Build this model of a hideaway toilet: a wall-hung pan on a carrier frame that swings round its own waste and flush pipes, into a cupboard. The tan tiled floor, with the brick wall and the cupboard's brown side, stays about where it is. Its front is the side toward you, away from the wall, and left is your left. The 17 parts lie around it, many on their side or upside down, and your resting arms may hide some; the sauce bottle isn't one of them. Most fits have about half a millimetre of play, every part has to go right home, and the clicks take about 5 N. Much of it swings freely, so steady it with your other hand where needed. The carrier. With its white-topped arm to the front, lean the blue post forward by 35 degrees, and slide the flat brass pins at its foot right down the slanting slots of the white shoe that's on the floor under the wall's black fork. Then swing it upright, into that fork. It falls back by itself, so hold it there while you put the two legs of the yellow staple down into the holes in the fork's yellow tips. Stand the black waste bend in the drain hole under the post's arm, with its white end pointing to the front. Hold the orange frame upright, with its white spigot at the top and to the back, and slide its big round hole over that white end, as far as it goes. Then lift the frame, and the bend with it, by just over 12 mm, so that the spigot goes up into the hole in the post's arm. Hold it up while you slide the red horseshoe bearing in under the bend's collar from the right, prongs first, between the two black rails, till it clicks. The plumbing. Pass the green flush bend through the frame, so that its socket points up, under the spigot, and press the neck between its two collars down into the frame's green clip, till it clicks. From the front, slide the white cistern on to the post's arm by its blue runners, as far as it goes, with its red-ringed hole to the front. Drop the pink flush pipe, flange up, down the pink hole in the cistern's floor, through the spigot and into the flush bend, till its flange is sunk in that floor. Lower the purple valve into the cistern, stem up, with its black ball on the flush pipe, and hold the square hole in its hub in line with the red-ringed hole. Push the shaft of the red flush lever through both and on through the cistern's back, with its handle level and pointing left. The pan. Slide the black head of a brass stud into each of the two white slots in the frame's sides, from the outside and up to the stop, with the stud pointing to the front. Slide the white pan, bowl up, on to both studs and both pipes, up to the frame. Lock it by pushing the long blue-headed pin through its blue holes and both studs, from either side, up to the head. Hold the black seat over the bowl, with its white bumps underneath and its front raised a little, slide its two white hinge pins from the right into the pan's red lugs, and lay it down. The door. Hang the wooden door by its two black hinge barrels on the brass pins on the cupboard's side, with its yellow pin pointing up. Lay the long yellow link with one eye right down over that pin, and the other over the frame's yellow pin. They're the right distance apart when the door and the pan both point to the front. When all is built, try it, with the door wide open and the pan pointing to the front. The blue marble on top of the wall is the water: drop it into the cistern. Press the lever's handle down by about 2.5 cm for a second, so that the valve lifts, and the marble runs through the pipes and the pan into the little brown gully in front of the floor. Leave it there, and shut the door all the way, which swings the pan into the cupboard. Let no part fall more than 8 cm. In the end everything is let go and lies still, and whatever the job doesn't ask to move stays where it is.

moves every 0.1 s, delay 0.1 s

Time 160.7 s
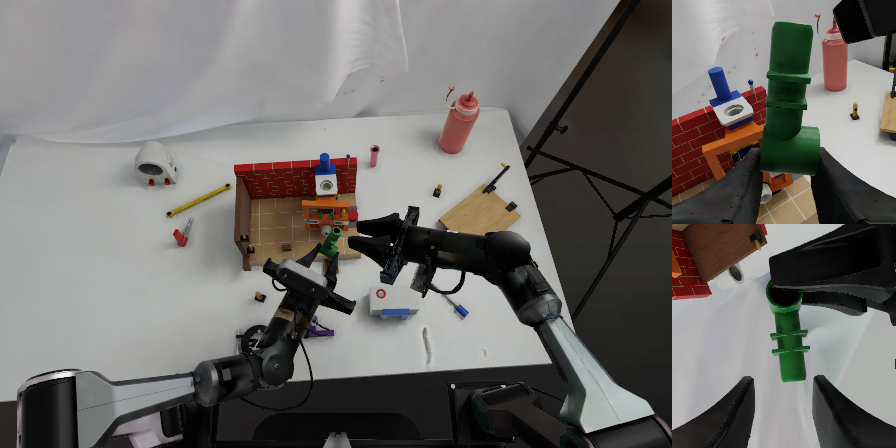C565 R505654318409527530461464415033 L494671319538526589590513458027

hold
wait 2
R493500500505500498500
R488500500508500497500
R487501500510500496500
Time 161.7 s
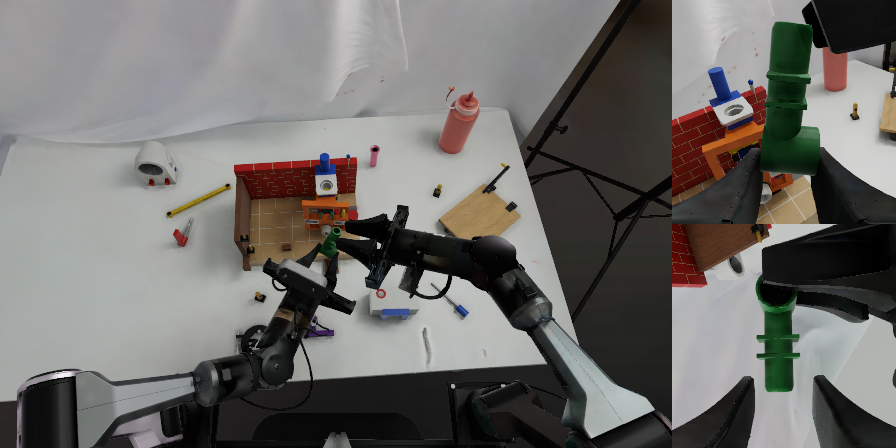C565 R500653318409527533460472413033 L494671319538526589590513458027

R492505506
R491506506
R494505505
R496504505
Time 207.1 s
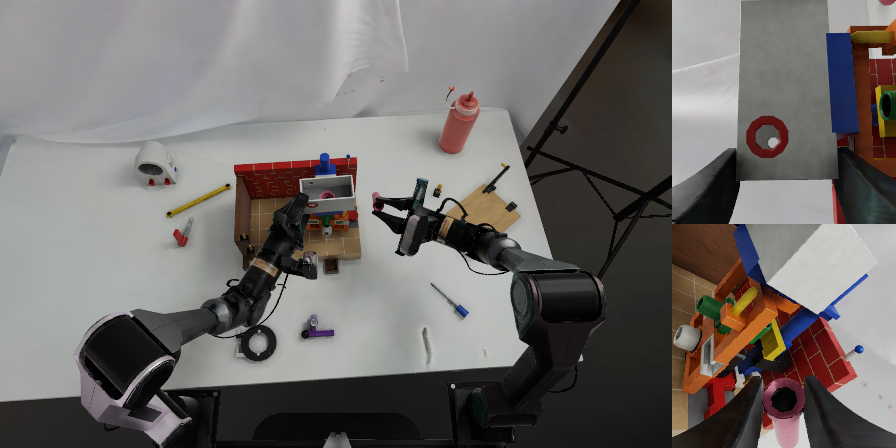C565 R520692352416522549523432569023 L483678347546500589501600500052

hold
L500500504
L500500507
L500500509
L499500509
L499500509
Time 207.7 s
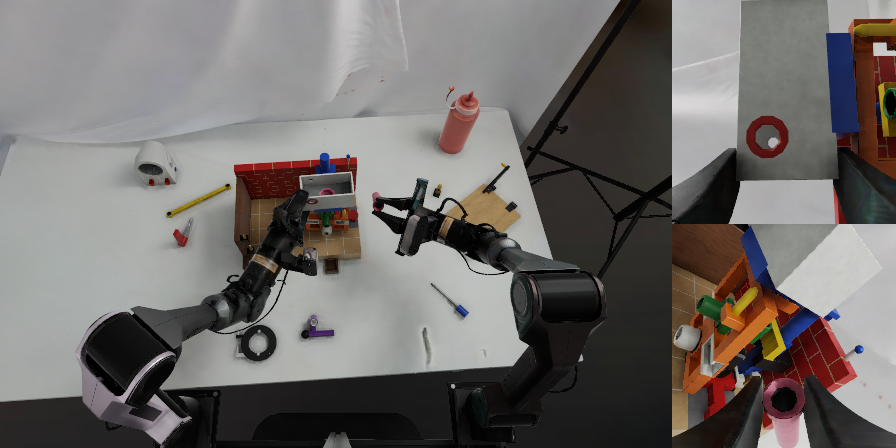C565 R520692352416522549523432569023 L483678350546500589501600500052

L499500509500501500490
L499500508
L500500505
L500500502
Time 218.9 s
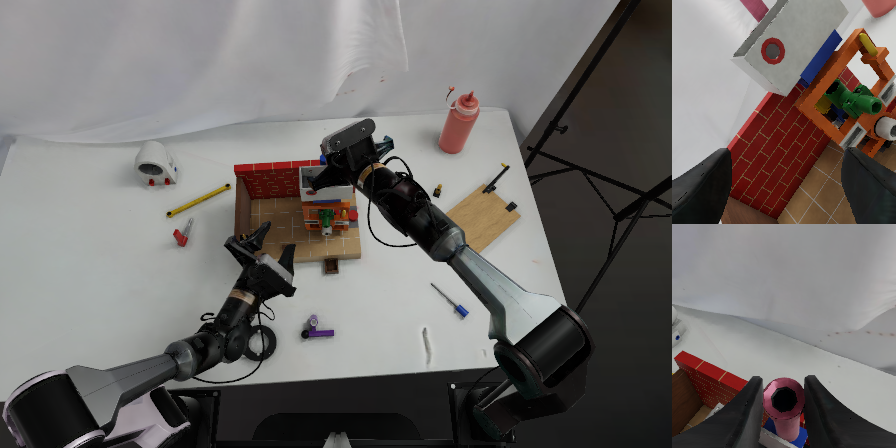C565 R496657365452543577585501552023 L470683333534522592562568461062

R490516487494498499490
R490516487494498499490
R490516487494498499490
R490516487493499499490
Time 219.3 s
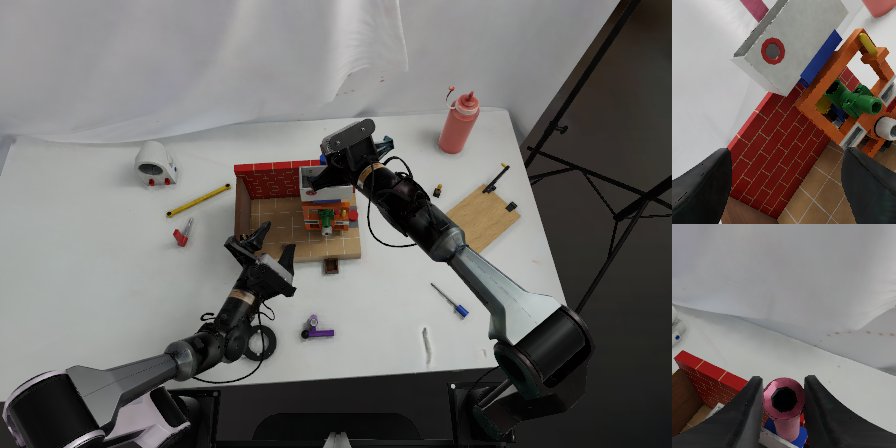C565 R496657365452543577585500552023 L470683333534522592562568461062

R490516487493499499490
R490516487493499500490
R500500500500500500490
hold
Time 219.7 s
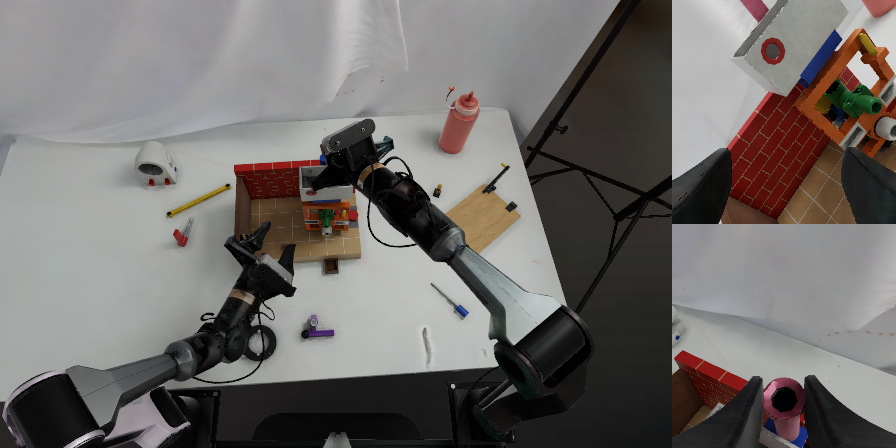C565 R496657365453543577585501552023 L470683333534522592562568461062

R499503498
R499503498
R498505496
R497508493498500499490
R495510491497499499490
R494512489496499499490
R494514487496499498490
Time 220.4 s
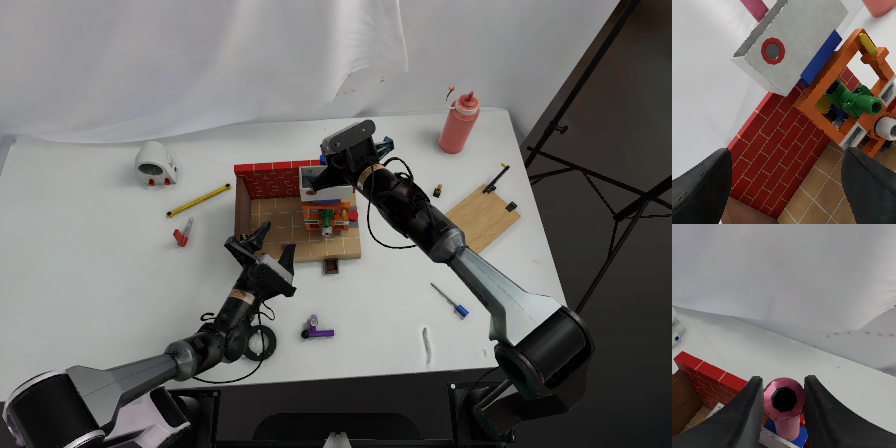C565 R496657365453542577585500552023 L470683333534522592562568461062

R492516485495499498490
R491518483494498498490
R490519482494498498490
R490519482494498499490
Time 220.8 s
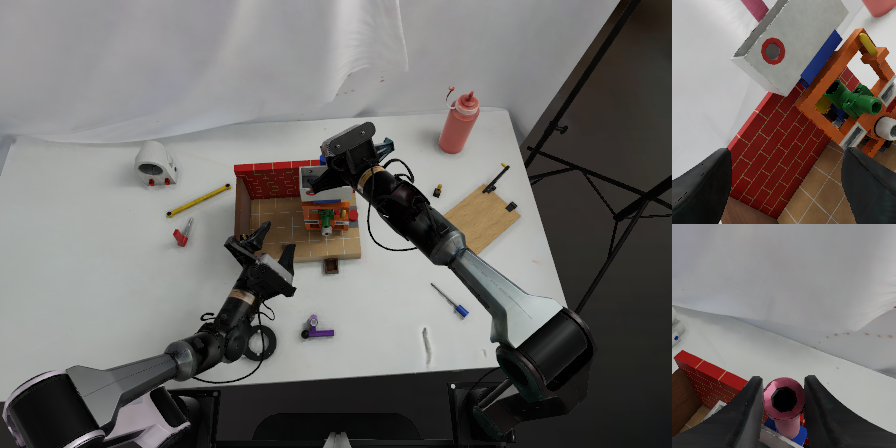C565 R496657364453541578585499552023 L470683333534522592562568461062

R489520481493498499490
R488522481492498499490
R488523482492499499490
R490521485493499499490
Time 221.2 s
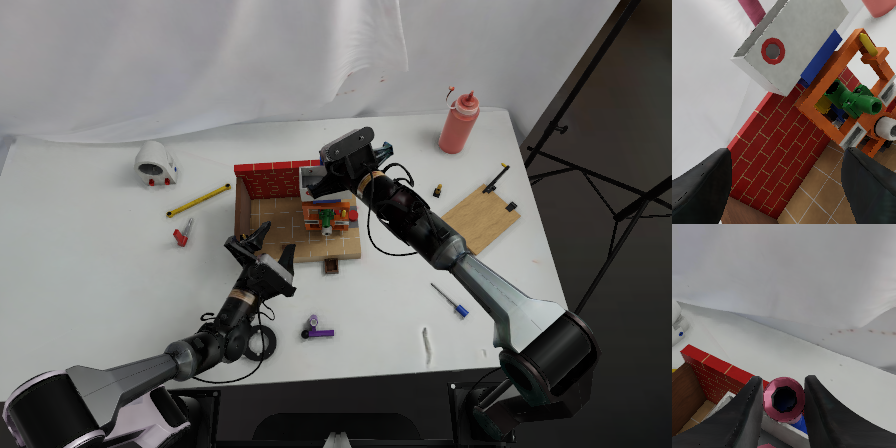C565 R495658361451542577584500554023 L470683333534522592562568461062

R495519491494500498490
R498516494495500497490
R498515494495500497490
R498515494496500497490
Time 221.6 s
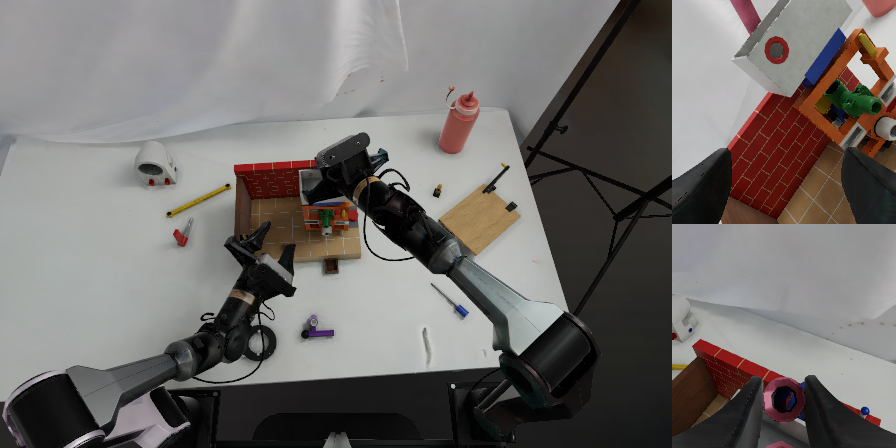C565 R493660360451543575584502554023 L470683333534522592562568461062

R498514495496500497490
R498512495496500498490
R499512496497500498490
R499511496497500498490
R499511496497500498490
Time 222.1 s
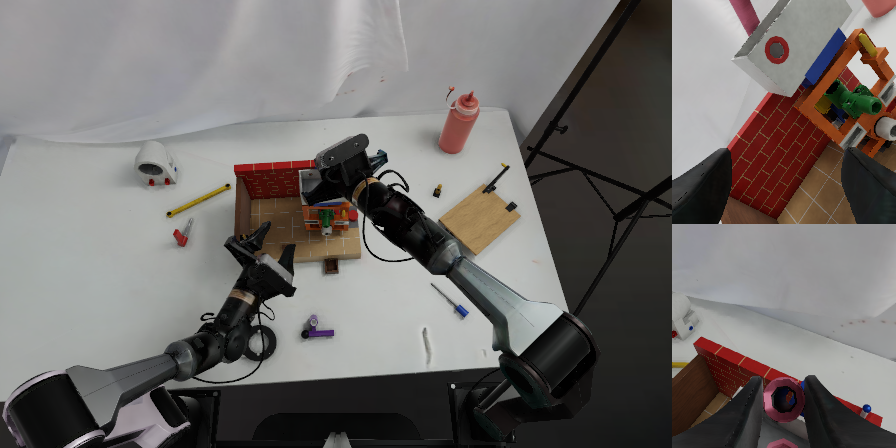C565 R493660359451544575584502554023 L470683333534522592562568461062

R499511496497500498490
R499511497497500498490
R499511497497500498490
R499510497497500498490
R500509497497500498490
R500509497497500498490
R500509498497500498490
R500509498498500498490
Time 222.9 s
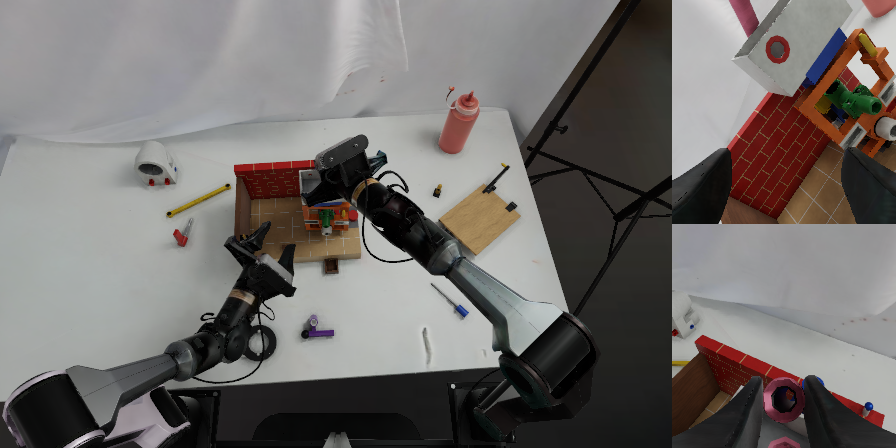C565 R493660359451544575584502554023 L470683333534522592562568461062

R500509498498500498490
R500509498498500498490
R500509498498500498490
R500509498498500498490
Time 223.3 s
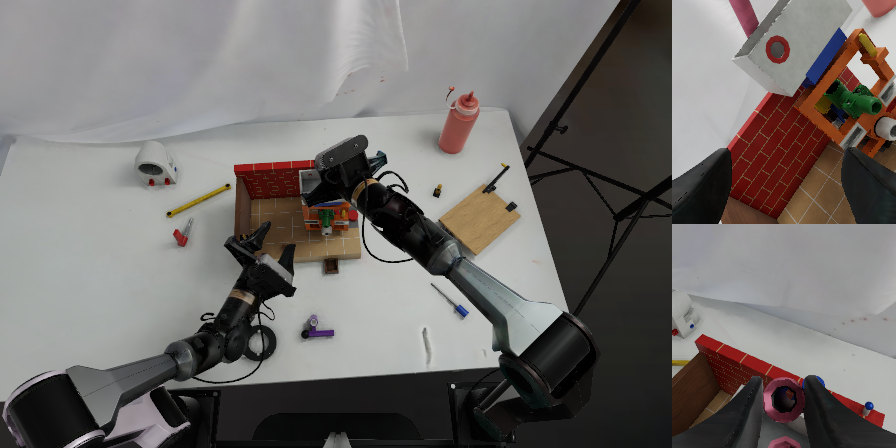C565 R493660359451544575584502554023 L470683333534522592562568461062

R500508498498500498490
R500509498498500498490
R500509498498500498490
R500508498497500498490
R500508498497500498490
R502511497498499498490
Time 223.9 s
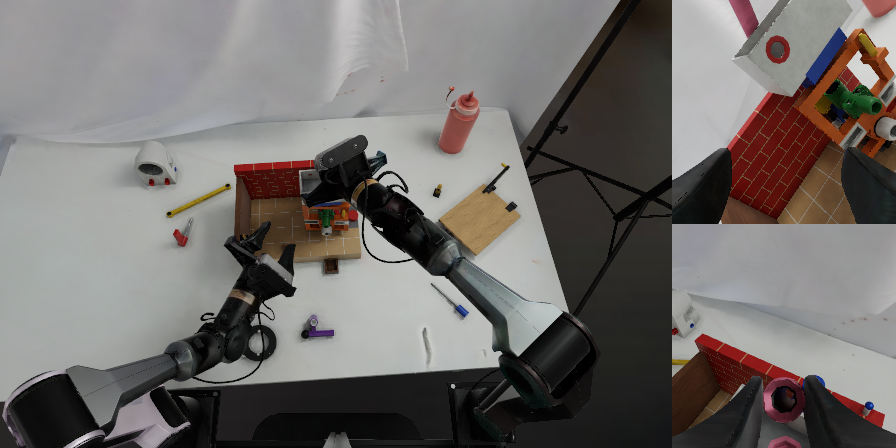C565 R493661359451545575584502554023 L470683333534522592562568461062

R503513496498499498490
R503513497
R504514496498499497490
R504516494498499497490
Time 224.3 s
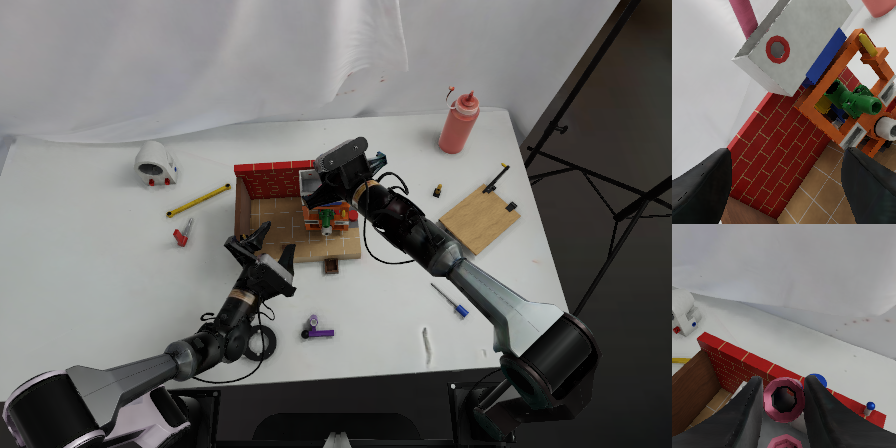C565 R493661358450544574583501556023 L470683333534522592562568461062

R504515495497499497490
R504513496497499497490
R503513497497500497490
R503513497497500497490
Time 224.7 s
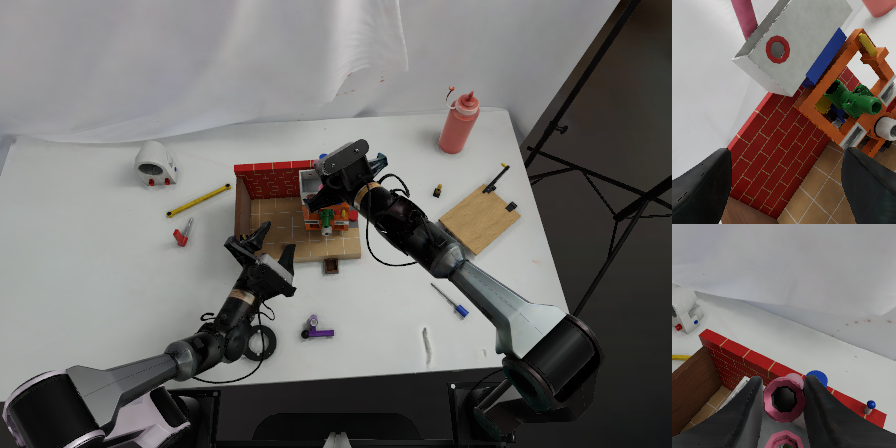C565 R493662357449544574582500557023 L470683333534522592562568461062

R503513498497501498490
R503513498497501497490
R503513498497501497490
R503513498497500497490
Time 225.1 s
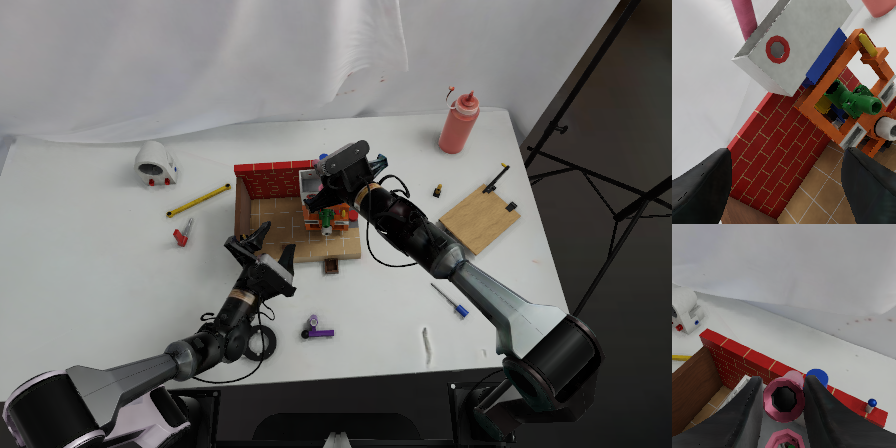C565 R493662357449543574582501557023 L470683333534522592562568461062

R503513498497500497490
R503513498497500496490
R503513498497501497490
R504513498497501497490
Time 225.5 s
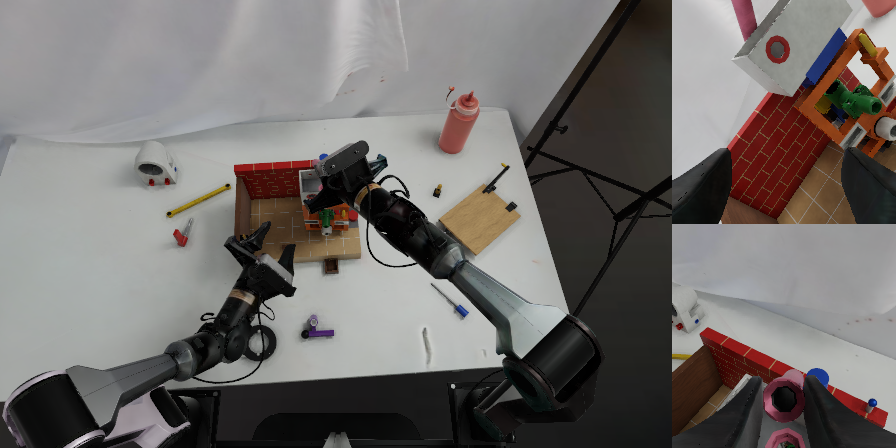C565 R493662357449544574582501557023 L470683333534522592562568461062

R504513498497501497490
R503513498497500497490
R503512498497500497490
R504511501497500497490
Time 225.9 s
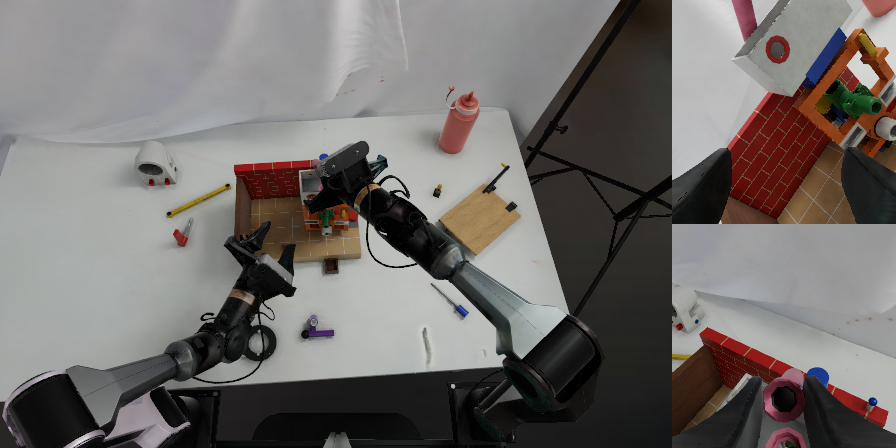C565 R493662357449544574582501557023 L470683333534522592562568461062

R505509503498501497490
R505509503498501497490
R505509503498501497490
R505509503498501497490
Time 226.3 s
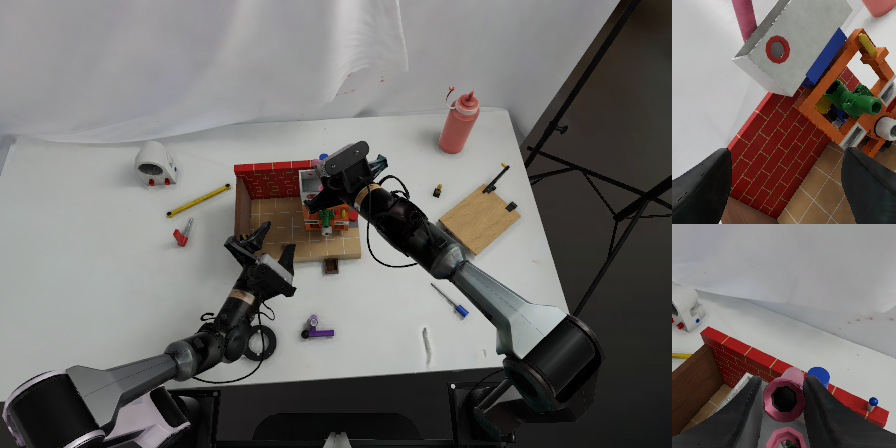C565 R493662357448544574582501557023 L470683333534522592562568461062

R505509503498501497490
R505509503498501497490
R505509503498501497490
R505509503498501498490
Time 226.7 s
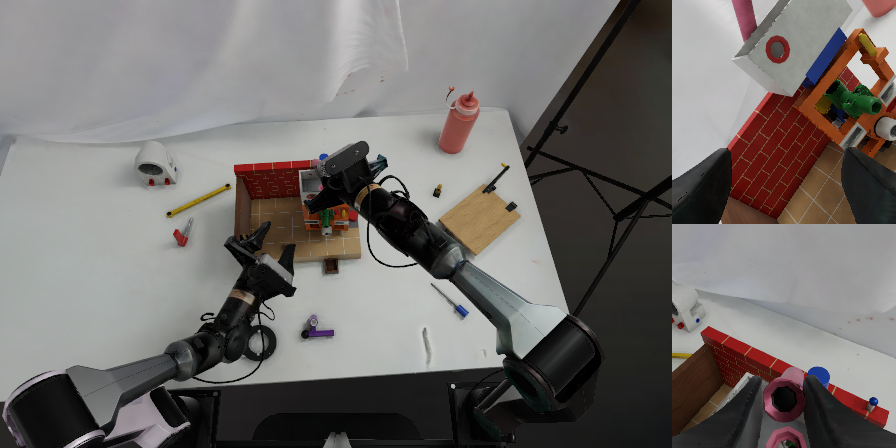C565 R493662357448544573582501557023 L470683333534522592562568461062

R505508503498501498490
R504508502498501498490
R504508502498501498490
R504508502498501498490
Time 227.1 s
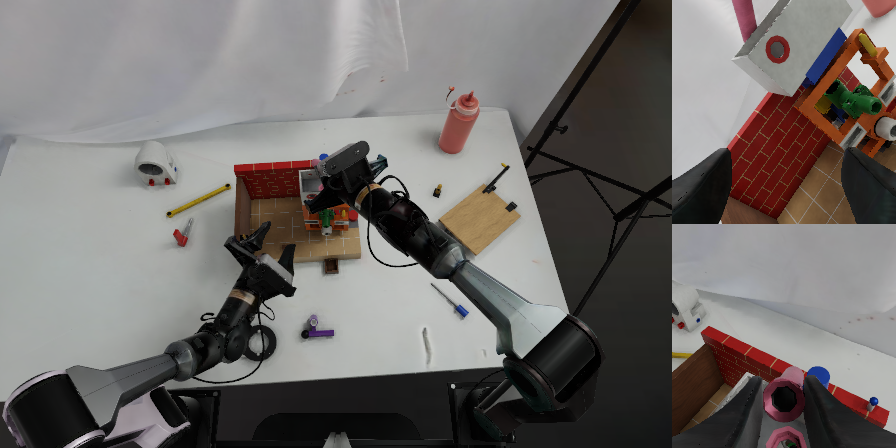C565 R493662357448544573582501557023 L470683333534522592562568461062

R504507502498501498490
R504507502
R504507502
R504506502
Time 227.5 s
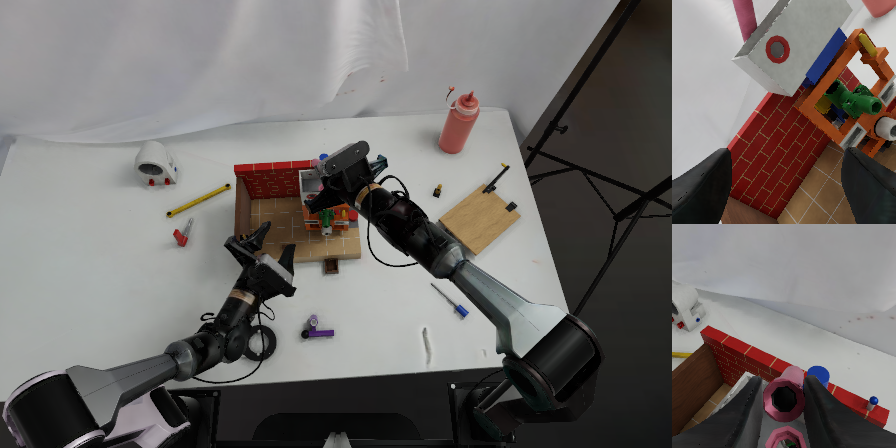C565 R493663357448544573582501557023 L470683333534522592562568461062

R504506502
R504506501
R504506501
R503506501
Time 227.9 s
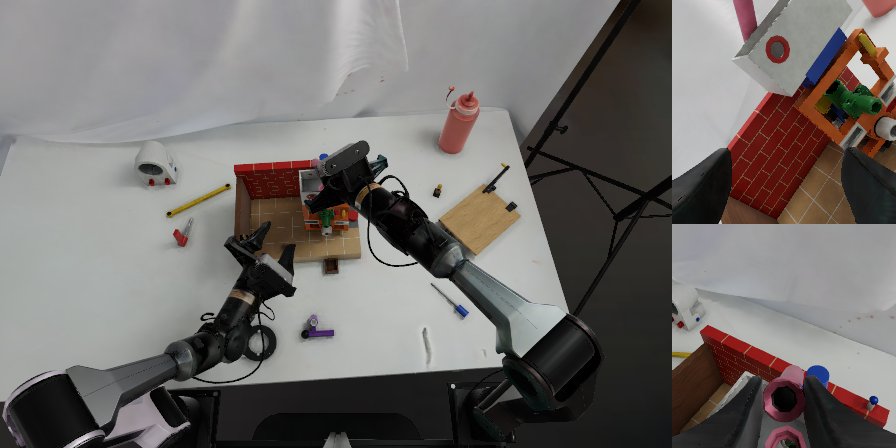C565 R493663357448545573582501557023 L470683333534522592562568461062

R503505501
R503505501
R503505501
R503505501
R503505501
R503505501
R503505501
R503505501
R503500501
R503496501
R503490500
R502484499
R502477497
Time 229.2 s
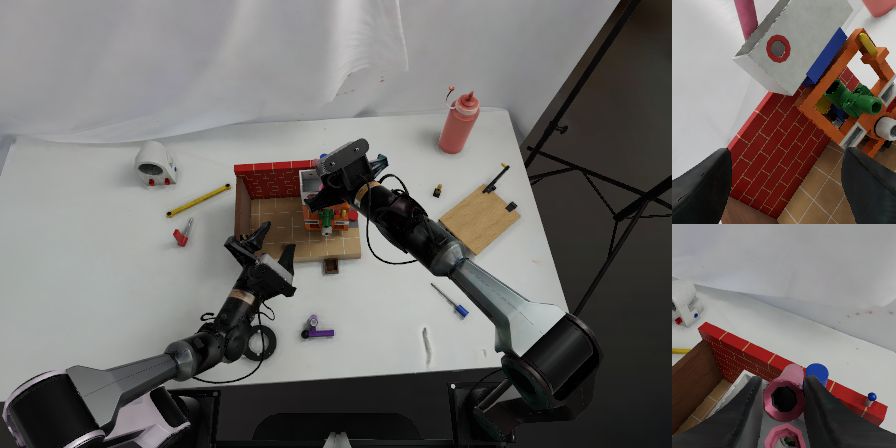C565 R494663357450547572582501557023 L470683333534522592562568461062

R501470496
R500466496503500501490
R499463496504499502490
R498465497505499503490
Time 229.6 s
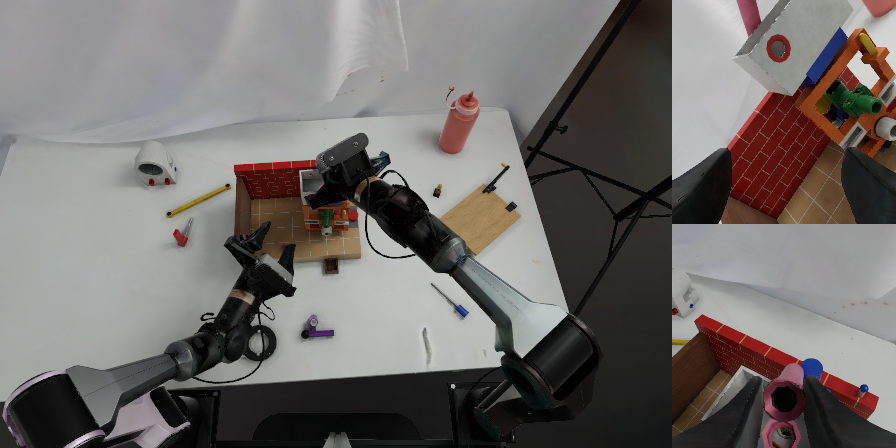C565 R495661357453552571583500555023 L470683333534522592562568461062

R497468498506499504490
R496469498507499505490
R496470499508499505490
R496470499508498505490
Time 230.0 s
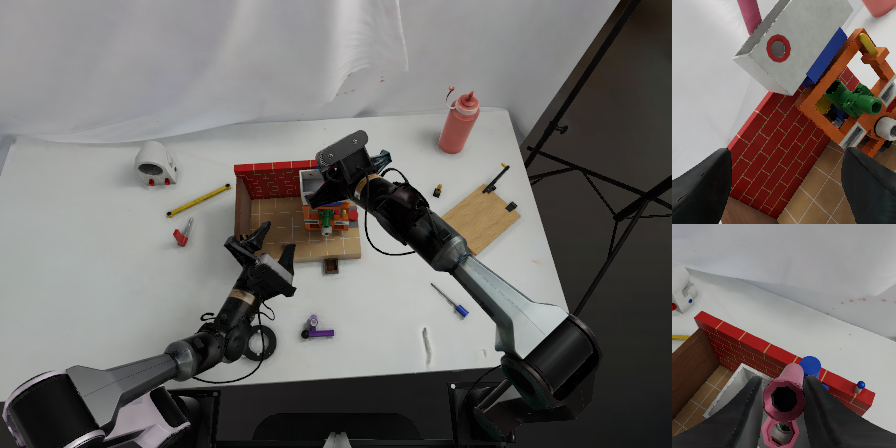C565 R495660356454554570583500555023 L470683333534522592562568461062

R496469499507498506490
R497472499507499505490
R497475500506499505490
R499479502506500504490
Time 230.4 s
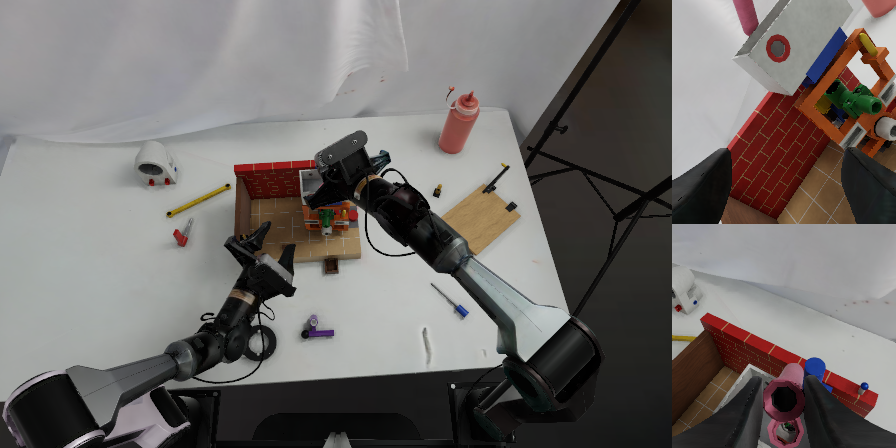C565 R494658355452553570582500557023 L470683333534522592562568461062

R501482505505500503490
R501486505504500503490
R501490504504500502490
R502495503
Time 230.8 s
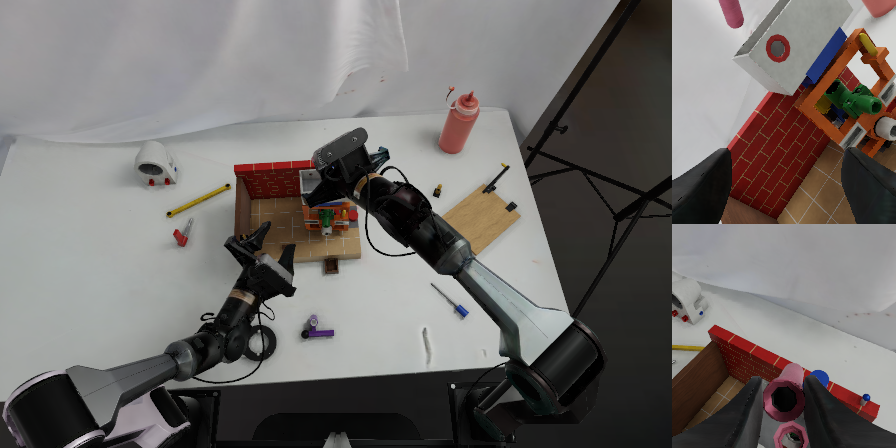C565 R493655355450550571582501557023 L470683333534522592562568461062

R502499502
R502502502
R502503501
R501503500
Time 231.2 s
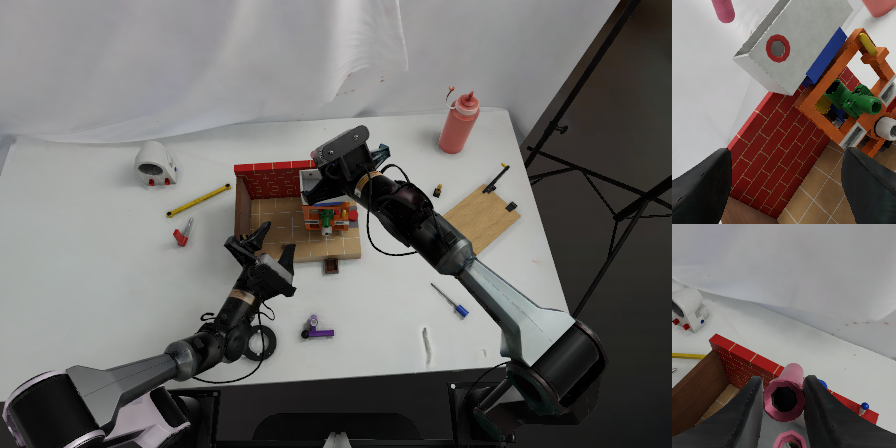C565 R493653356450548572582501557023 L470683333534522592562568461062

R501503500
R500503500
R500502500
hold
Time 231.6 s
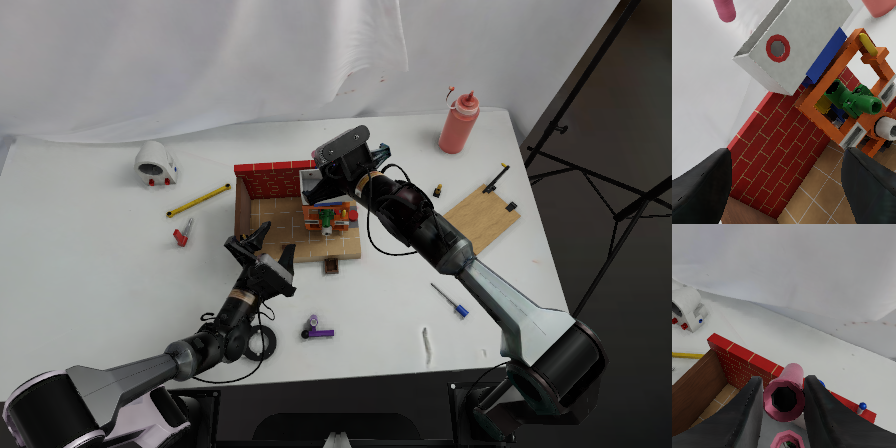C565 R494653356450548572582500557023 L470683333534522592562568461062

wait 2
L507498504503503505500
L513496507507507511500
L519495509509510516500
L522497509510512518500
L523498509510512519500
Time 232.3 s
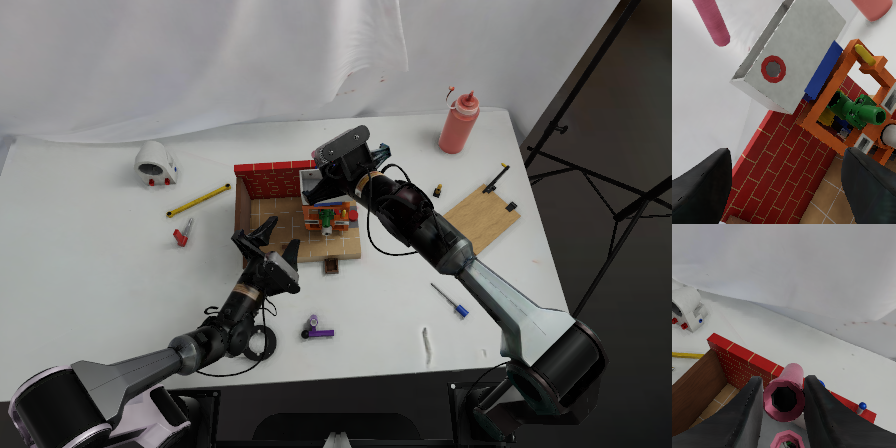C565 R494653356450548572582500557023 L474681335538519591553576462062

L523500508511512519500
L522501508511511519500
L521501507511511519500
L520501508511511518460
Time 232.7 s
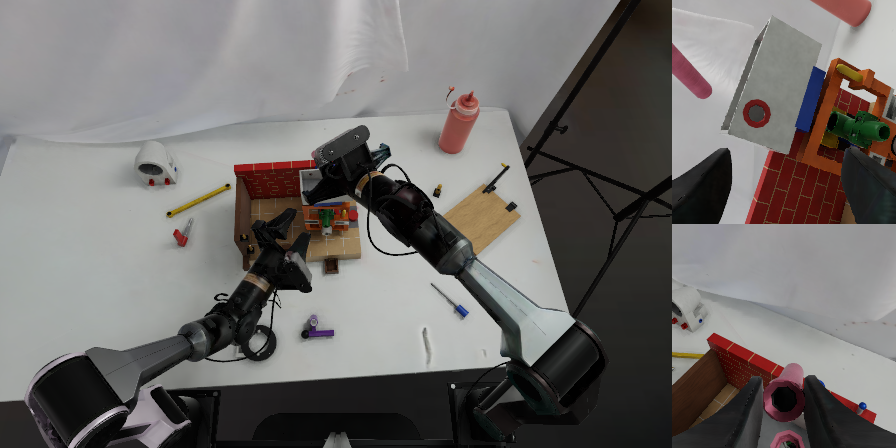C565 R494653356450548572582500557023 L481680338546517587532588466062

L520502508511511518460
L519504507511511519460
L519505507511511519472
L518506506512511519488
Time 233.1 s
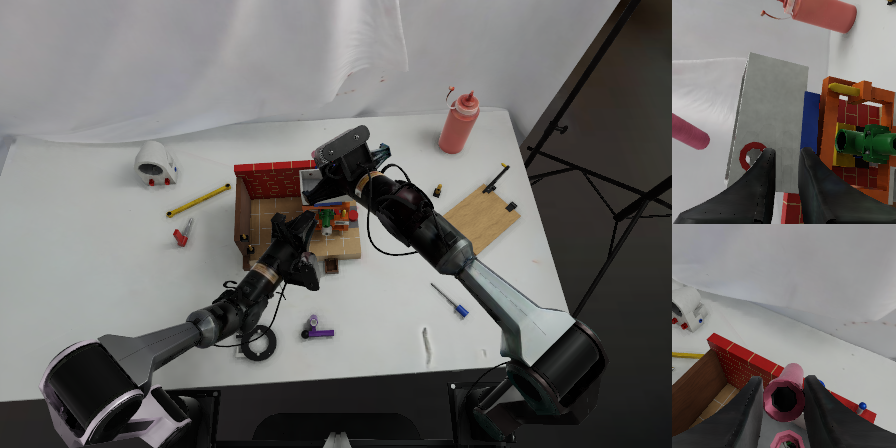C565 R494653356450548572582500557023 L487680341553516583511596475006

L517507506512511518500
L513506510508508513500
L510505514504504507500
L507504517502502504500
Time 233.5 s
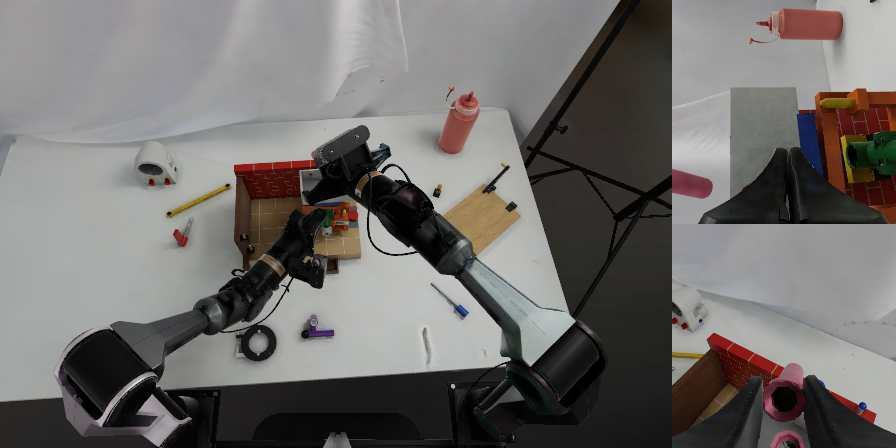C565 R494653356450548572582500557023 L492681344559516579493599485000

L505505517
L504505512
L503505508
L501504507
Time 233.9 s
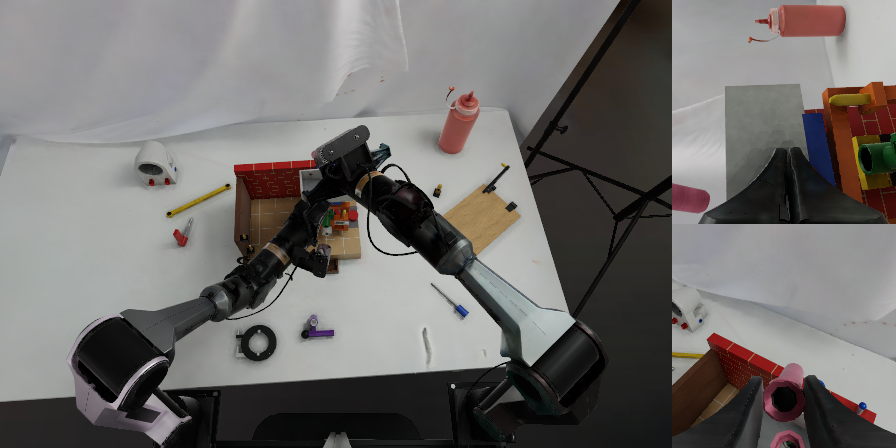C565 R494653356450548572582500557023 L494681349559516579491599487000

L500503508
L500503508
L500504508
L500504508
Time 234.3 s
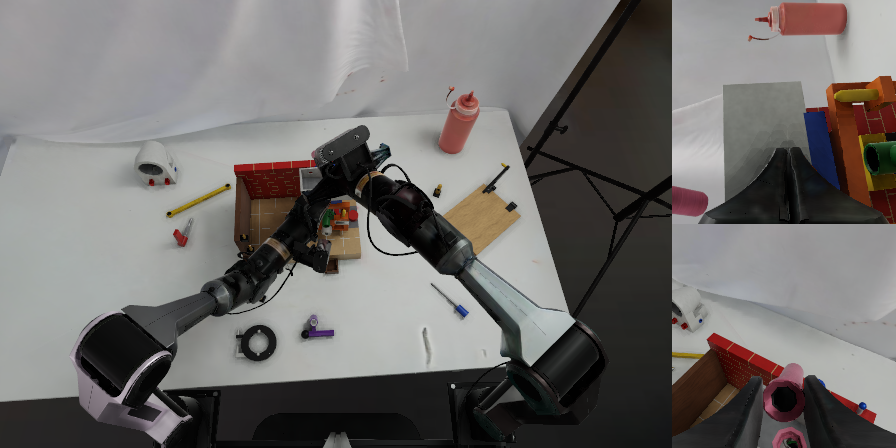C565 R494653356450548572582500557023 L494681351560516579491599487000

L500504509
L500504509
L500504506
L500504503
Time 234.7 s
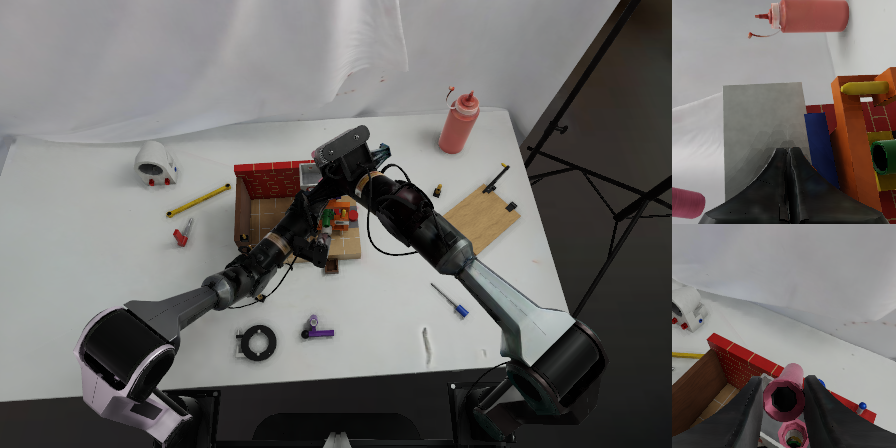C565 R494653356450548572582500557023 L494681353560516579491599487000

L500504501
L500504501
L499503501
L499502501
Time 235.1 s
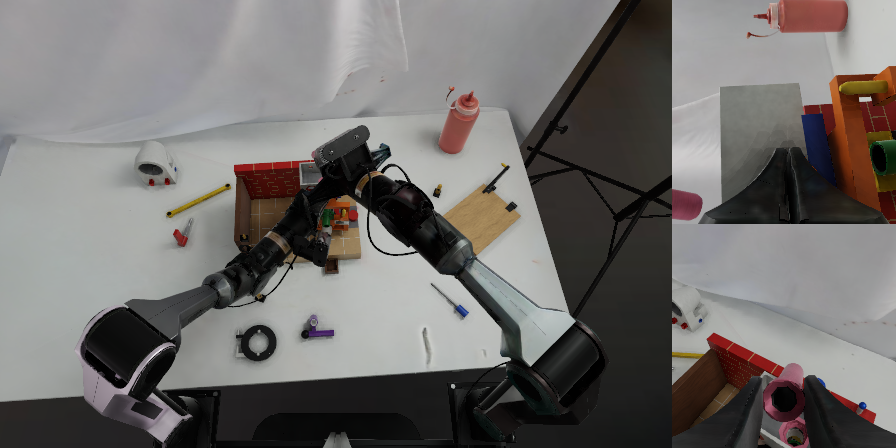C565 R494653356450548572582500557023 L494681354560517578491599486000

hold
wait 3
L500500502
L500500503
L500500503
